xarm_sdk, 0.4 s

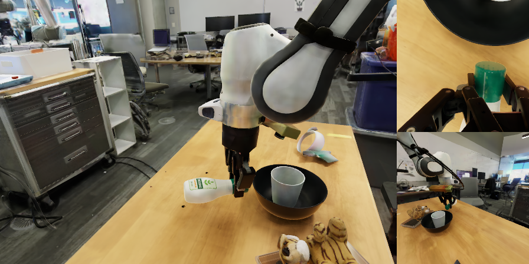R 557 3 76, 4 1 -100, -58 81 -1, 33. Camera 425 440 433, 41 -81 -42, -90 -43 -5
arm.set_servo_cartesian([556.5, 3.5, 75.8, -179.3, 2.2, -144.5])
arm.set_gripper_position(335)

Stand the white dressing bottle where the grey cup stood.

arm.set_servo_cartesian([570.0, -59.9, 126.0, -173.0, -22.1, -139.1])
arm.set_gripper_position(0)
